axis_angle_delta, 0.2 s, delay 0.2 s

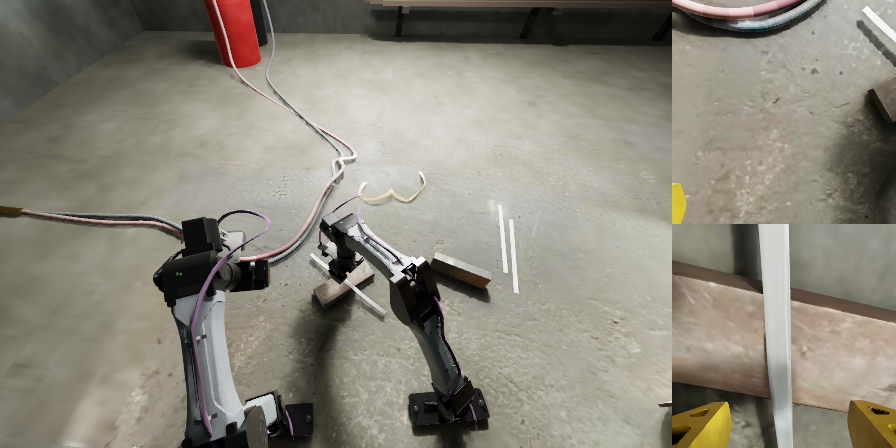R 385 6 79, -1 -1 -100, 69 -72 0, 51. L 268 272 316, 47 -1 -88, 1 -100 1, 94. Camera -61 61 898, 63 -3 -78, -7 -100 -2

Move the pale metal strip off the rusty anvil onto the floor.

right position: -0.1 0.1 -0.6; rotation: 0.37 -0.93 -0.06 0.1; gripper: 3.5
